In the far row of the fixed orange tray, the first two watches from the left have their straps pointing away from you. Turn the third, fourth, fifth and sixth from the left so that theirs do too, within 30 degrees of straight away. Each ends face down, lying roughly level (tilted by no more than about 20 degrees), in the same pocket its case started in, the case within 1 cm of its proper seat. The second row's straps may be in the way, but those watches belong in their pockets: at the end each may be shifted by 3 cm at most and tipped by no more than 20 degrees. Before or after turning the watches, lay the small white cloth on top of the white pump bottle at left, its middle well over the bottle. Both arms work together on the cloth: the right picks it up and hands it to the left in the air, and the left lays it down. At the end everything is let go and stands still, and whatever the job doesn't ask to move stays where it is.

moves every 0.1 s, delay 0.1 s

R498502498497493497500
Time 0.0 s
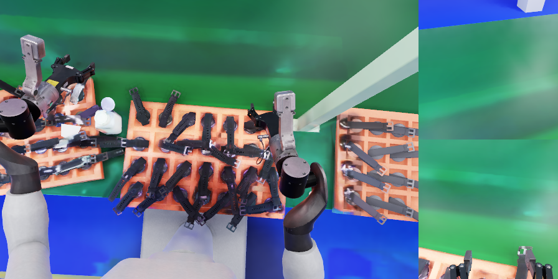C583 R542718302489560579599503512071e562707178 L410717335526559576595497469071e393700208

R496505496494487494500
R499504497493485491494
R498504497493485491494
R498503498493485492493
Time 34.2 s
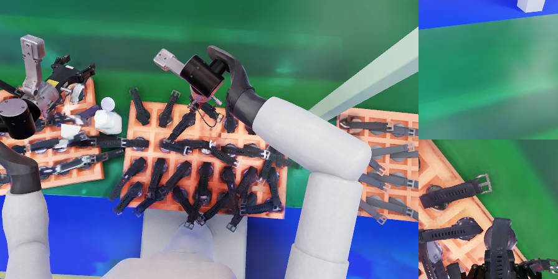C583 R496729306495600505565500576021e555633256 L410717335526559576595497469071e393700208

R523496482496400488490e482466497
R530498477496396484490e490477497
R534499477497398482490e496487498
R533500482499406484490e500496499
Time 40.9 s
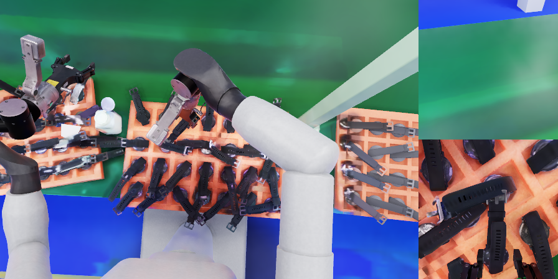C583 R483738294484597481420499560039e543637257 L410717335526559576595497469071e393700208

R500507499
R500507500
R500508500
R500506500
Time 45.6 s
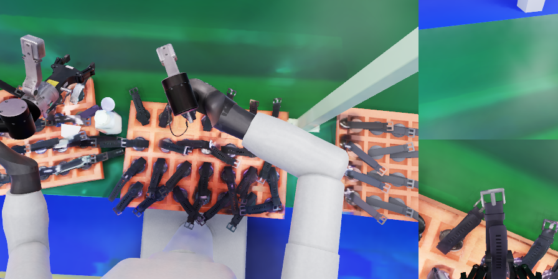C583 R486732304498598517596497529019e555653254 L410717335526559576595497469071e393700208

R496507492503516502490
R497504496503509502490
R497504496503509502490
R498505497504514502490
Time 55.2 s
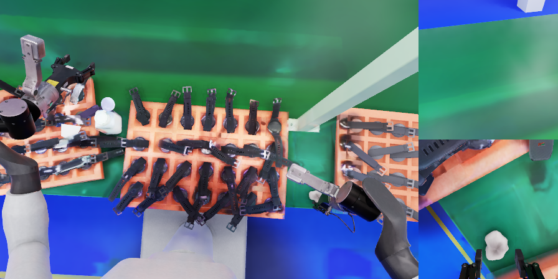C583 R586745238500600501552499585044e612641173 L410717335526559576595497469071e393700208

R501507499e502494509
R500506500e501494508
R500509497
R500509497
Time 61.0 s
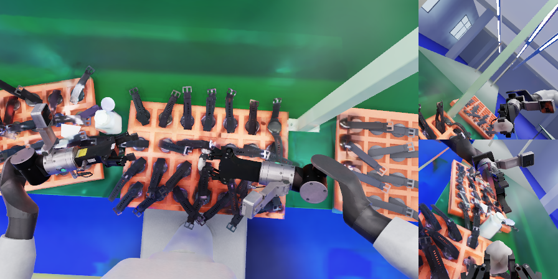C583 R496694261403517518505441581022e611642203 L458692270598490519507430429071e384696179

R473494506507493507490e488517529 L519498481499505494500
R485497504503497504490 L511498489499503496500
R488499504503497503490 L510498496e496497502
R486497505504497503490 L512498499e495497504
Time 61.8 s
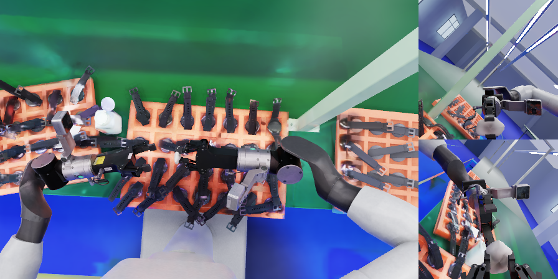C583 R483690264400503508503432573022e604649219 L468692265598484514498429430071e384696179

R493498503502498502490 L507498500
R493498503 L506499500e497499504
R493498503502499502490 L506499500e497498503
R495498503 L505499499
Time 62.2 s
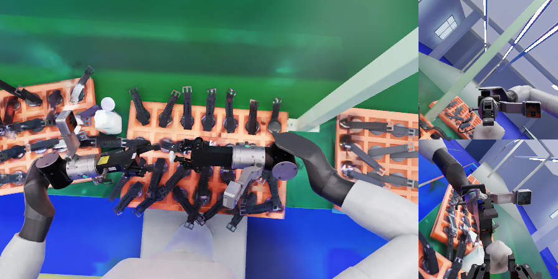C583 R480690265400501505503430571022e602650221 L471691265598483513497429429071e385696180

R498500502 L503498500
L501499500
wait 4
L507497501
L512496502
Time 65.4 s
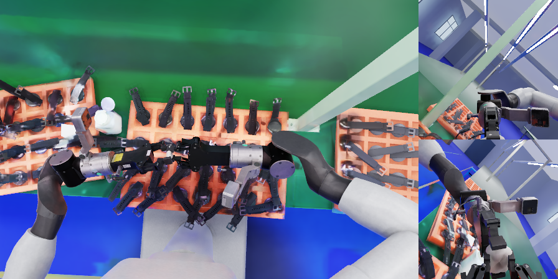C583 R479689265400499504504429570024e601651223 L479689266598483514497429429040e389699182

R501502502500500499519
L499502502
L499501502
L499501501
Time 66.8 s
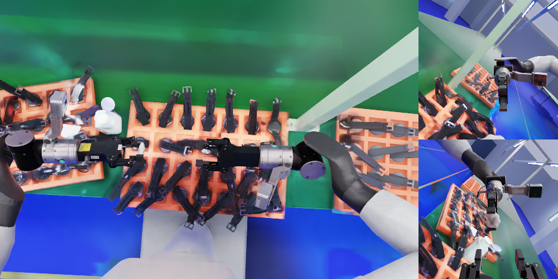C583 R497689264400500504503429570045e607647213 L460694269598517502513434426040e371684192

R504500501 L477502512504502519490e478465517
R503501501e501504496 L477503511504502519490
Re501505496 L477503512505501519490
L478503512504501519490
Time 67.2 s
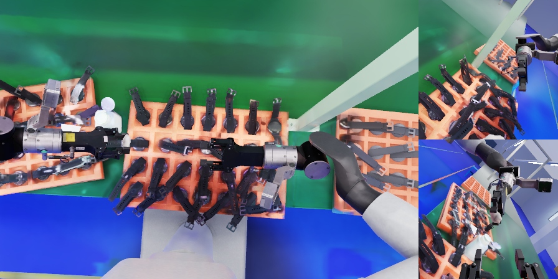C583 R498689264400500504503429570045e607647211 L450695274590543503529444422040e364672198

L480502512504501518490e489470515
L480501512505501518490e491470514
L477503512505501519490
L479501512505502519490
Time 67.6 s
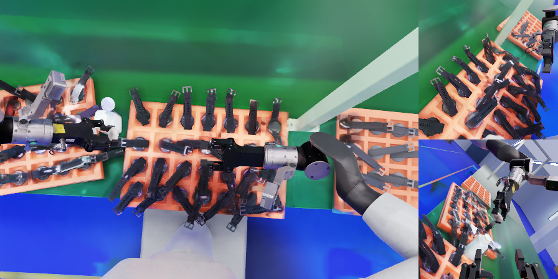C583 R499689264400500504503429570045e607648211 L441697279575566505542459419040e360662204

L480501512504502518490
L481500512504501518490
L480502512505501518490e499481513
L481502512505501517490e499480513
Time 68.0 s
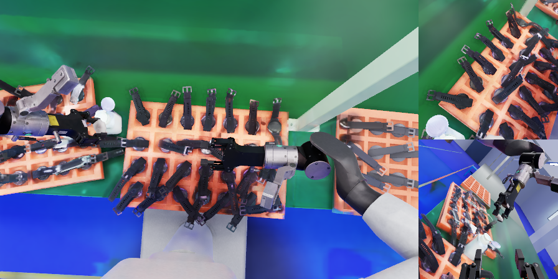C583 R499689264400500504503429570045e607648211 L432699284554584508549476416040e360657210

L478503513504501518490
L482502511503501516490
L490501508503501510490
L496505505502501506490
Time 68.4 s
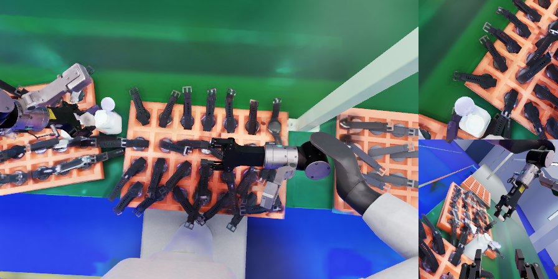C583 R499689264400500504503429570045e607648211 L424701288534593512552492415040e361652214

L498509503501501504490e500492504
L500510502500501503490e500491504
L496507504501500503490
L497506503501500502490
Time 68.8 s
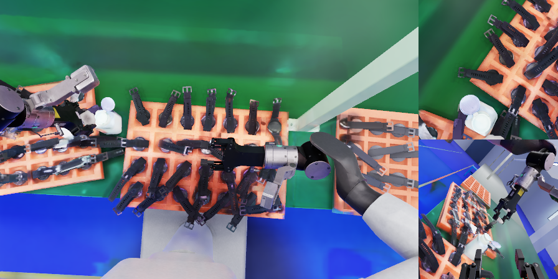C583 R499689264400500504503429570045e607648211 L423704290528595513552497414040e361650216

L499507502500500502490
L499508502500500503490
L499507502e501494504
L499504501e500493502
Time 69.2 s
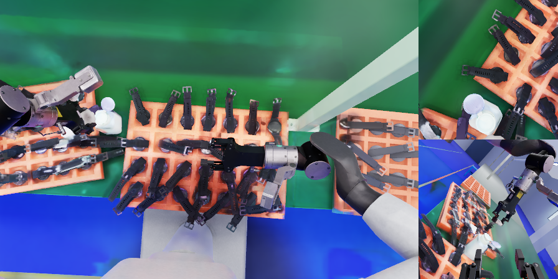C583 R499689264400500504503429570045e608648211 L423707291525596514552499415040e361650217

Re500504497 L497500501
Re500504497
hold
hold
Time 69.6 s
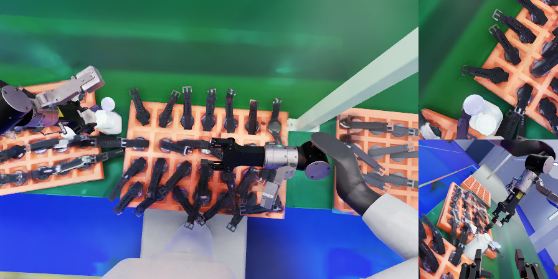C583 R499689264400500504503429570045e608649210 L422707291524596515552500415040e361648218

hold
hold
hold
hold
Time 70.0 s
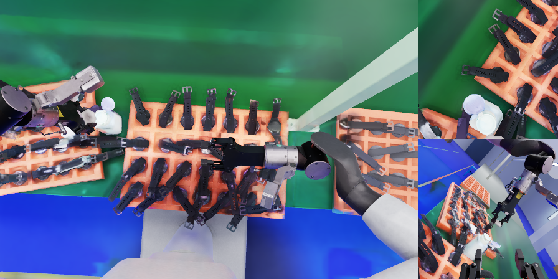C583 R499689264400500504503429570045e608649210 L422707291524596515552500415040e361648218

hold
hold
L504510504
L508518508
L511520507
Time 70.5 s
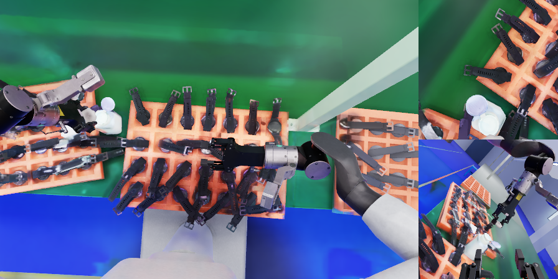C583 R499689264400500504503429570045e608649210 L422708292524596515553501415040e362649218

L508512503
L504510500
L502512500
L502513499
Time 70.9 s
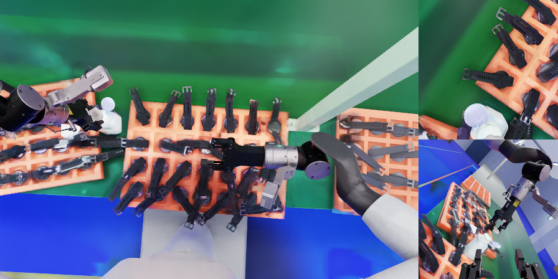C583 R499689264400500504503429570045e608649210 L424715294524596515552500415041e363652221

L502508499e501498502
L502507500e500496502
L499506501
L499507500
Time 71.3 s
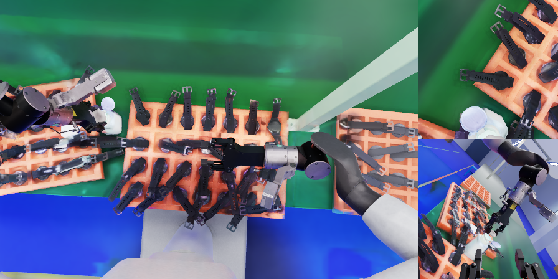C583 R499689264400500504503429570045e608649210 L425718294524596515552500415041e363652221

L500506500
L500506499
L501506499
L501504499
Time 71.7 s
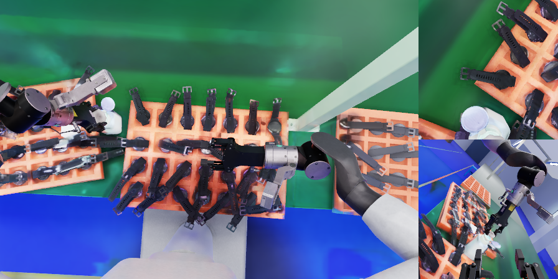C583 R499689264400500504503429570045e608649210 L425720294524596515552500415041e363652221

L501502500
hold
L502501499
L502501499
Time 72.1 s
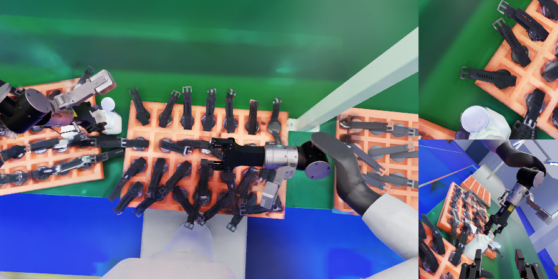C583 R499689264400500504503429570045e608649210 L424721294524596515552500415041e363652221

L502501499
L502500500
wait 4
L500500500500500500520
L500500500500500500520
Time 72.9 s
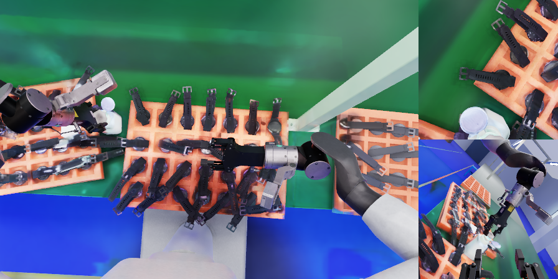C583 R499689264400500504503429570045e608649210 L425721294524596515552500415041e363653221

L500500500500500500516
hold
hold
hold
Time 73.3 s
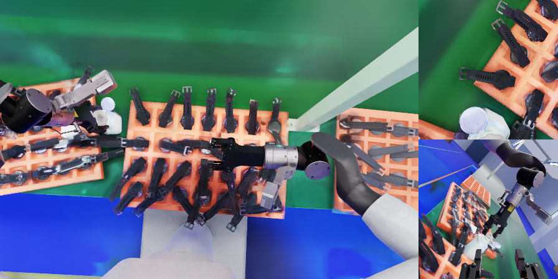C583 R499689264400500504503429570045e608649210 L425721294524596515552500415059e363652221

hold
L500493500
L500485500
L496472499
L492463497
L489460497
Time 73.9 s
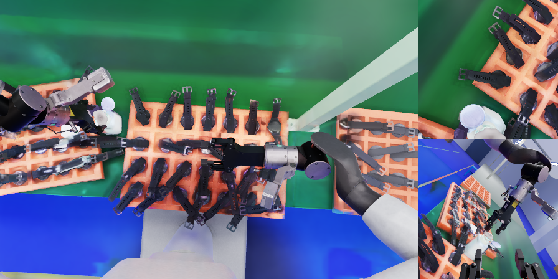C583 R499689264400500504503429570045e608649210 L425716293525596513552499414059e363651221

L489461497
L492477499
L496492501
hold
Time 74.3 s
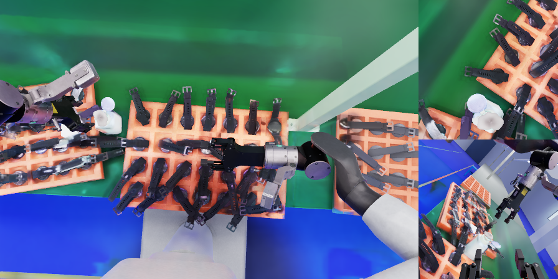C583 R499689264400500504503429570045e608649210 L422702292524596515552500414059e361645218

hold
hold
hold
hold
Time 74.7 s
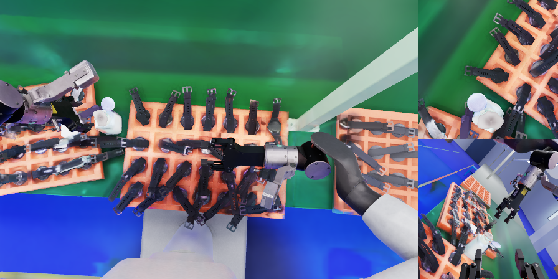C583 R499689264400500504503429570045e608649210 L421702292524596515552500415059e361645218

hold
hold
hold
hold
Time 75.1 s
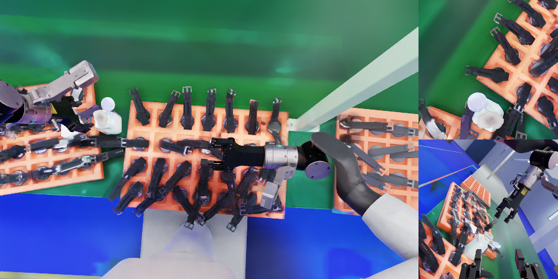C583 R499689264400500504503429570045e608649210 L421702292524596515552500415059e361645218

hold
hold
hold
hold
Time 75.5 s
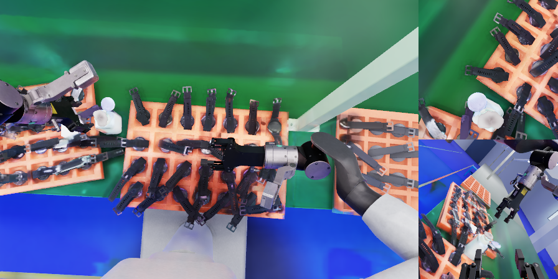C583 R499689264400500504503429570045e608649210 L421702292524596515552500415059e361645218

done
